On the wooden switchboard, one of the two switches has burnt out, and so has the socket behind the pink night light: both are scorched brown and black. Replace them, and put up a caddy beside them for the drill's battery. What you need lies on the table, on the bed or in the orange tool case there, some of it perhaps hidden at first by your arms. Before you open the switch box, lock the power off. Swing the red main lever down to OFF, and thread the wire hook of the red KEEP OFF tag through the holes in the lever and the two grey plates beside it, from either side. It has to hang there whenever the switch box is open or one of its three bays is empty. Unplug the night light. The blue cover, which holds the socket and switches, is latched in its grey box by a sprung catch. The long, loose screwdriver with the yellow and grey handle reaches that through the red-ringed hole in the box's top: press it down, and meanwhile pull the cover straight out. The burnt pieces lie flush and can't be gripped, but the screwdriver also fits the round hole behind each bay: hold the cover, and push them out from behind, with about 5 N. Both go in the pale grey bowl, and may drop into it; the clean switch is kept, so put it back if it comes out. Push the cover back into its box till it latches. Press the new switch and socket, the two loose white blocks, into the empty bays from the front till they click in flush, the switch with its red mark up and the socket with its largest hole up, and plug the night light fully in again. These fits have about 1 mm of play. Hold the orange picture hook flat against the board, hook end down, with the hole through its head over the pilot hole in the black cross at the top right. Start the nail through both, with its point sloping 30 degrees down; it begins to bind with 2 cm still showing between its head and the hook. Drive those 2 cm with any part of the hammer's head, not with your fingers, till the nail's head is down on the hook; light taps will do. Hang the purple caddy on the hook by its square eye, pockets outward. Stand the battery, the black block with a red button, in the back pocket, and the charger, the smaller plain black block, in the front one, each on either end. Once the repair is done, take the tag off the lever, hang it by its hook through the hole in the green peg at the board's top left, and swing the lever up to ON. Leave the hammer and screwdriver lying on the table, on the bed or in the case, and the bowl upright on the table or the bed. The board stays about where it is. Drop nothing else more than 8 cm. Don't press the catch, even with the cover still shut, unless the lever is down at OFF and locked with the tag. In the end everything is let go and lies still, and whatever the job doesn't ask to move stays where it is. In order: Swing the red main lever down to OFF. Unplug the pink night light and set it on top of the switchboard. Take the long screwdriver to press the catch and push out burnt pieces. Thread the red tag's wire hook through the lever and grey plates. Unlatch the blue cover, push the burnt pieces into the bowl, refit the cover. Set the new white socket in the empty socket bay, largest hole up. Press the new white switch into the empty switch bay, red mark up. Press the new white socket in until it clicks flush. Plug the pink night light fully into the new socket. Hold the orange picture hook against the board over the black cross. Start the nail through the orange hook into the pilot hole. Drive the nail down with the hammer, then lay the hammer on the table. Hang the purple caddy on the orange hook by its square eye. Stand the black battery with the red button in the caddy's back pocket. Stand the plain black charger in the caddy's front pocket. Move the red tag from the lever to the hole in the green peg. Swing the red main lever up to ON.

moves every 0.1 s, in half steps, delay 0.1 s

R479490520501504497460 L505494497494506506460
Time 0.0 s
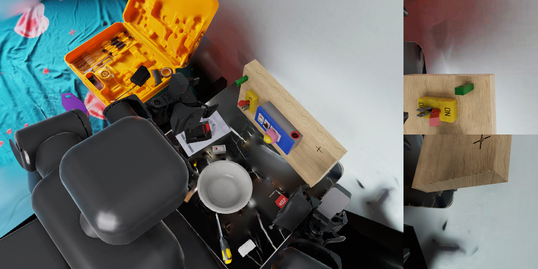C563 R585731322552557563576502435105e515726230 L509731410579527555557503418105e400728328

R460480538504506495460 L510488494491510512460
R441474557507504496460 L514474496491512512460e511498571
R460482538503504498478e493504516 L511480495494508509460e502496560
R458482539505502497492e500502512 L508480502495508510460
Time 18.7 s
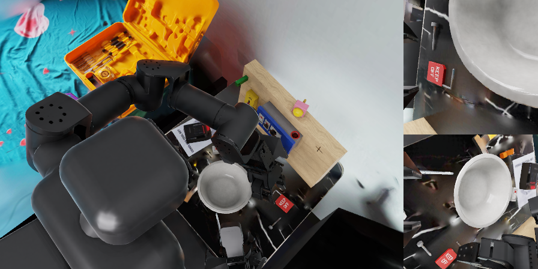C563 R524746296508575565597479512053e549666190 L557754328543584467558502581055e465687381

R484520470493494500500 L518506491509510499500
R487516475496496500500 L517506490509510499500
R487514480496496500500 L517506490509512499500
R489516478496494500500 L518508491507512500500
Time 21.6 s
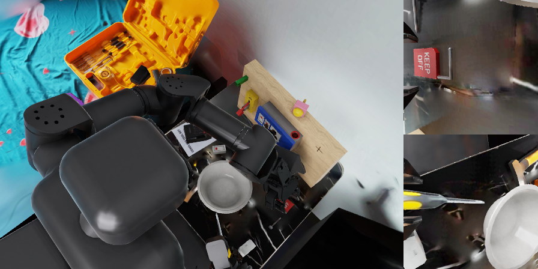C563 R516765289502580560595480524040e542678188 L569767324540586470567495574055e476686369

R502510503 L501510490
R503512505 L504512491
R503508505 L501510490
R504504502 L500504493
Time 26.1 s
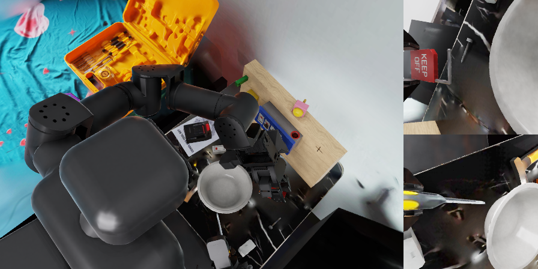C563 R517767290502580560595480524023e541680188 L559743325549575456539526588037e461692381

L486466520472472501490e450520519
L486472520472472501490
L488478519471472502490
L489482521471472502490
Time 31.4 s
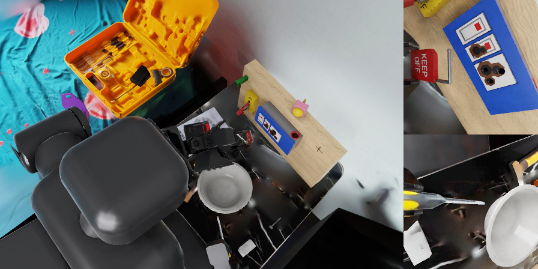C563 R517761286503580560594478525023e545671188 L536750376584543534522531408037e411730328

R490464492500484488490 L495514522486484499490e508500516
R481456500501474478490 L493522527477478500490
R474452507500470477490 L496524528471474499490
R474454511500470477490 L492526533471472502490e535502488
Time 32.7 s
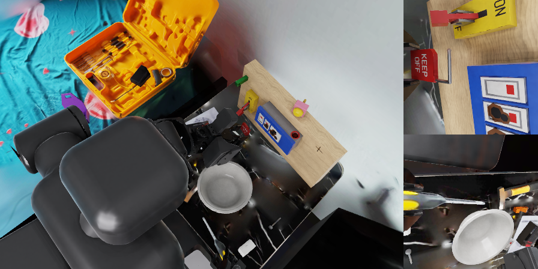C563 R514747286503578562575457550023e549661190 L534757385573554542547504412037e420731325

L499502503496496500490
L497514514486486499490e512500512
L505512523487486498490e514500527
L509506527494494501490
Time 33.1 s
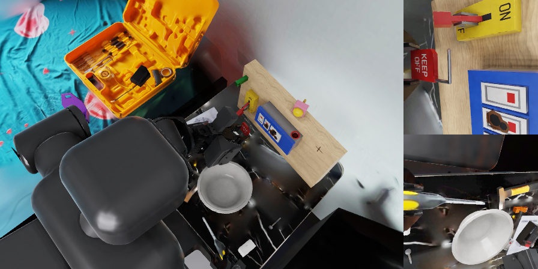C563 R514747286503578562575457550023e549661190 L534758385572555542551499414036e421731326

L513502520497496502490
L510502517
L510502513497498499490e499498536
L507504512e494498544
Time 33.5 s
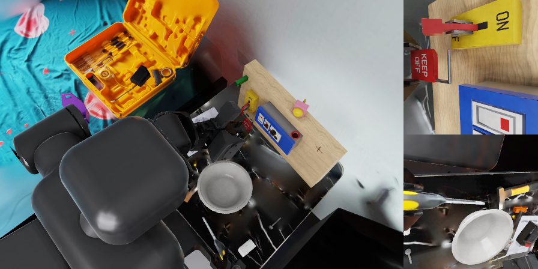C563 R514747286503578562575457550023e549661190 L536759389570557543554497416036e424731330

L508502516500498500490
L511502510497496499490
L507500507
Le492498526
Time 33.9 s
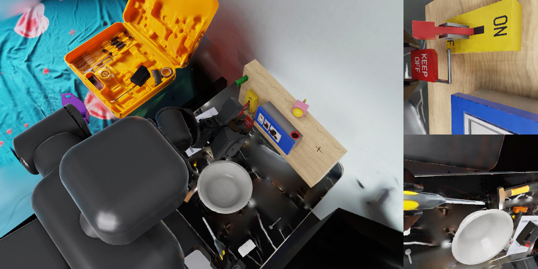C563 R514747286503578562575457550023e549661190 L538760392569558543555496417036e424731335

Le489498528
hold
L502498496
hold
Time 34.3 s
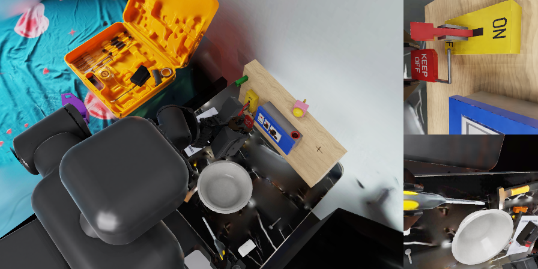C563 R514747286503578562575457550023e549661190 L538760392569558543555496417036e423730338

hold
L497500502501502502490
L494500506
L490498511
L489498513e479494539
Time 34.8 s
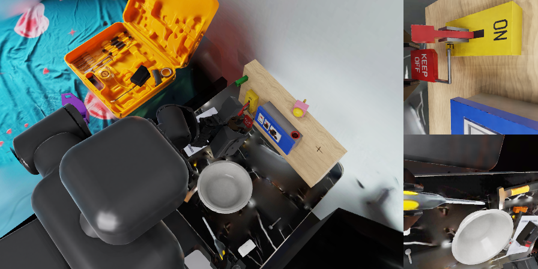C563 R514747286503578562575457550023e549661190 L537760393569558543555496416036e422730340

L487500517e476492545
L488500519
L491500512
L491500512
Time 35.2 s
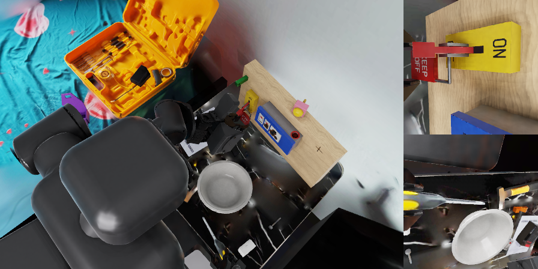C563 R514747286503578562575457550023e549661190 L535760396569558543555497416036e419729346

L493500511e487494524
L493500511e486492527
L492500514
L494500509
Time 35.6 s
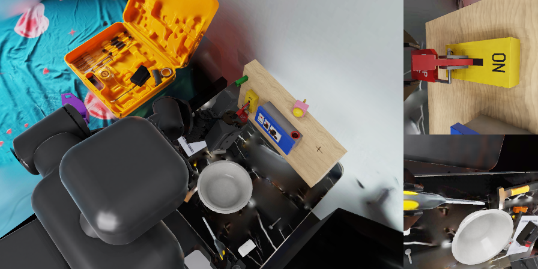C563 R514747286503578562575457550023e549661190 L533760398569558543555496416036e417728349

L496500505
hold
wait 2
R521492520 L500500500500500500520
R543484539 L500500500500500500520
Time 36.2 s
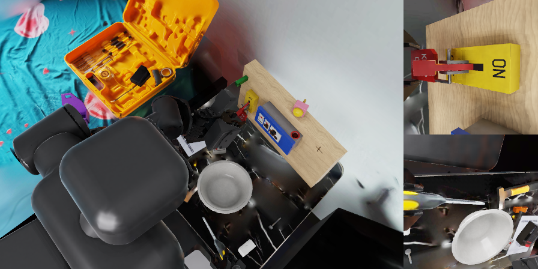C563 R514747286502579562575458551023e549661190 L533760399569558543555497416037e416728349

R561476557 L500500500500500500518
R546484540 L500500500500500500506
R545482538 Le494494518
R548482543502498499490 Le494494520
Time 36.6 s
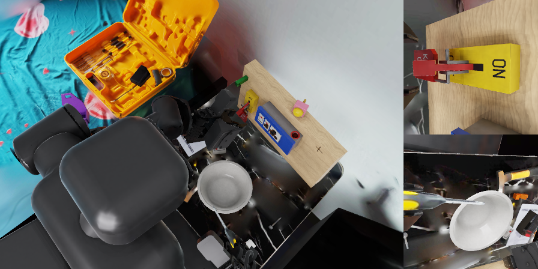C563 R521744293502579562575458551023e549664190 L533760399569558543555496416055e416728350

R562474556504498495490
R545480538
R536474536503494489490 L478498483503502501500
R536470539499486487490 L453494465
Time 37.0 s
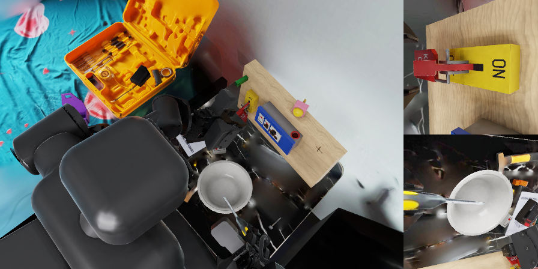C563 R530740301502579562573456553023e549669192 L532759398569558543555497416055e414727351

R539462549502486485490 L441494454503502501500
R539456549502480480490 L470472467517510501500
R531454547502474476490 L496450479531516500500
R527452544502474473490 L514442484536520497500
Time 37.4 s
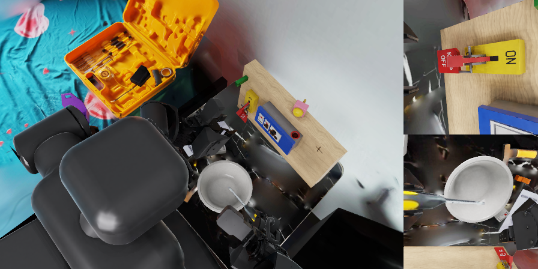C563 R536733309503579561558449563023e550676195 L524756392571555545551505414055e404725350

R522454540500474474490 L517448485535520500500
R522454540502472476490 L517460485535520500500
R525454541500472474490 L518466484535520500500
R528454539500474474490 L516476483533520501500
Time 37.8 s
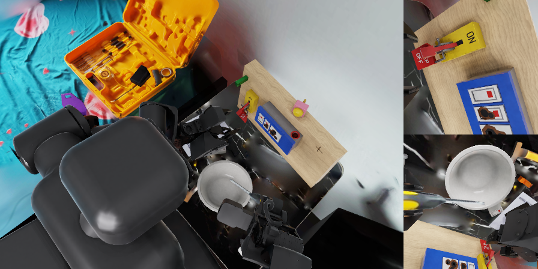C563 R540724316505578562534440573023e554677200 L527746390577542547539527412055e400721358

R525454541500474474490 L518476484534520498500
R527454540500474474490 L517478485535520500500
R525454541502472473490 L514482484533520501500
R527456540501474471490 L515480486533520501500
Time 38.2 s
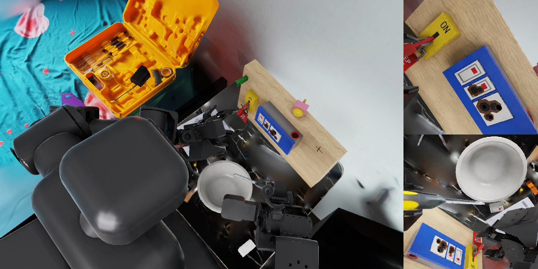C563 R544716324506578563507437577023e557677206 L530741388584530545527549417055e399717366

R526458538502474473490 L515482486533520501500
R524458539502474473490 L516480488535520500500
R528458539501476471490e515508540 L516482488536518501500
R525460541501476471490e517508543 L516482488536518501500
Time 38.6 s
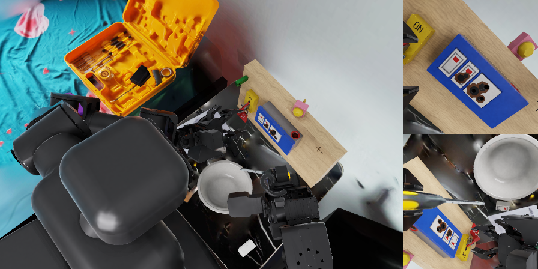C563 R548708331509576564479439576023e561677212 L533736385590519539516569429055e399712373

R525460541502476473490 L515480486533520501500
R524460539502476473490 L514482489533520501500
R526462538501476471490 L514480489535520500500
R524464539501476471490 L514480489535518500500
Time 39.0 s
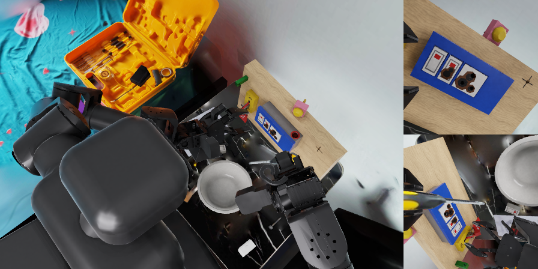C563 R552701338512574566453445569023e564677220 L536731383595510530508585447055e400708378

R524466539503478470490 L514482489535518500500
R524468539503478470490 L516484488535520500500
R521468539503476470490 L515488491536518501500
R521468539503476470490 L514498492534518502500
